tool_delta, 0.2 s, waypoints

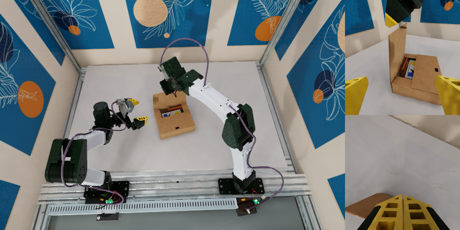R -40 746 602, -35 75 56, 85 0 53, 0. L -165 797 490, 85 17 49, 50 0 -86, 92. Camera 956, -2 86 50, 100 2 0

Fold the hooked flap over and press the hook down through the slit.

R500500500500500500500 L500500500500500500501
